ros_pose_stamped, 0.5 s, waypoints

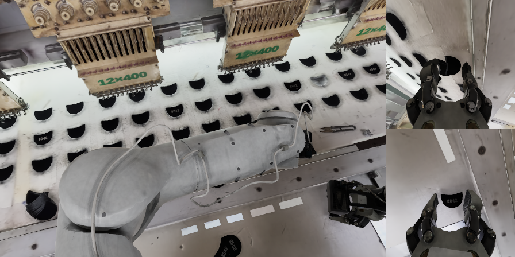R 230 -212 7, 21 40 -89, 91 -41 3, 62. L 417 -62 25, 29 -14 -95, -91 28 -32, 52. Camera 184 171 697, 45 -11 -89, -24 -97 0
right_pose: {position: {x: 0.2301, y: -0.2125, z: 0.0066}, orientation: {x: -0.816, y: -0.530, z: -0.203, w: 0.115}}
right_gripper: {position: 0.0616}
left_pose: {position: {x: 0.4174, y: -0.0618, z: 0.0246}, orientation: {x: -0.581, y: 0.798, z: -0.143, w: 0.075}}
left_gripper: {position: 0.0521}

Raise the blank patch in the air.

right_pose: {position: {x: 0.2300, y: -0.2125, z: 0.0065}, orientation: {x: -0.816, y: -0.529, z: -0.203, w: 0.115}}
right_gripper: {position: 0.0617}
left_pose: {position: {x: 0.4186, y: -0.0603, z: 0.0175}, orientation: {x: -0.581, y: 0.798, z: -0.142, w: 0.075}}
left_gripper: {position: 0.0474}
